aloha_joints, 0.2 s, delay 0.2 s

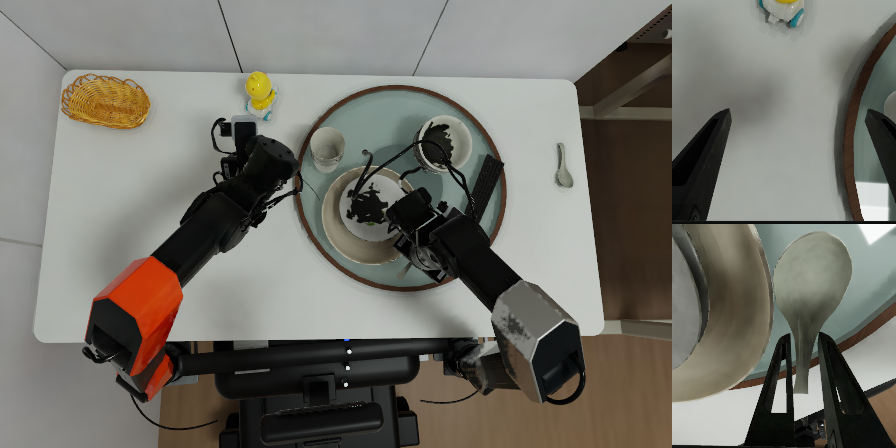R joints 35 105 -79 65 -2 74, 217 -189 77, 1 -3 -100, -64 -77 2, 14. L joints -39 116 -97 34 26 -31, 402 115 143, 70 5 -71, 6 -100 -1, 81. Camera 150 7 853, 17 -5 -98, -1 -100 5
[-0.676, 2.027, -1.684, 0.588, 0.460, -0.542, 0.90, 0.616, 1.827, -1.378, 1.137, -0.032, 1.284, 0.16]

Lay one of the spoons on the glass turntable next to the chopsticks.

[-0.676, 2.027, -1.684, 0.588, 0.460, -0.542, 0.92, 0.389, 1.843, -1.379, 1.098, -0.030, 0.899, 0.00]
